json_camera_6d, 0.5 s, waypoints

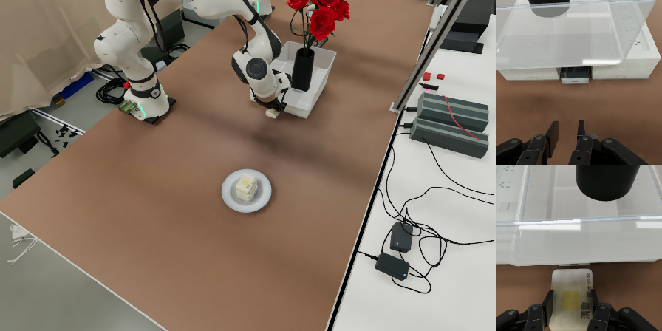R 112 -250 1175, 26 14 95, 88 37 -30, 46. L 323 -596 1399, -29 91 30, -88 -37 28, 28. Camera 872, -2 -58 -81
{"right": {"position": [0.112, -0.250, 1.175], "rotation": [0.391, -0.920, 0.026, 0.881, 0.367, -0.298], "gripper": 0.046}, "left": {"position": [0.323, -0.596, 1.399], "rotation": [-0.368, 0.181, -0.912, -0.884, -0.373, 0.282], "gripper": 0.028}}

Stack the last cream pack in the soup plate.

{"right": {"position": [0.107, -0.254, 1.169], "rotation": [0.399, -0.916, 0.027, 0.881, 0.375, -0.288], "gripper": 0.046}, "left": {"position": [0.323, -0.596, 1.399], "rotation": [-0.366, 0.181, -0.913, -0.884, -0.374, 0.281], "gripper": 0.028}}
